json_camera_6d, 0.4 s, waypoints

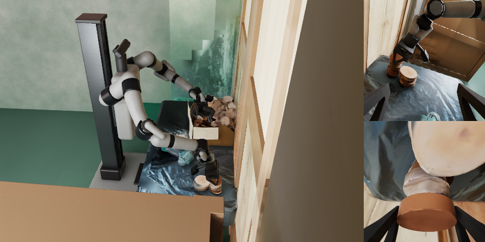R 178 309 1709, 32 80 50, 9 -55 83, 61. L 124 -13 1876, -7 62 -78, -94 -31 -16, 79. Camera 1311, 0 -83 -56
{"right": {"position": [0.178, 0.309, 1.709], "rotation": [-0.941, 0.223, 0.252, 0.091, -0.552, 0.829], "gripper": 0.061}, "left": {"position": [0.124, -0.013, 1.876], "rotation": [0.339, -0.721, -0.604, -0.938, -0.305, -0.163], "gripper": 0.079}}

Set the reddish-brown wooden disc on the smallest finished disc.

{"right": {"position": [0.182, 0.311, 1.709], "rotation": [-0.937, 0.221, 0.269, 0.100, -0.569, 0.816], "gripper": 0.054}, "left": {"position": [0.124, -0.013, 1.876], "rotation": [0.339, -0.720, -0.605, -0.939, -0.304, -0.164], "gripper": 0.079}}
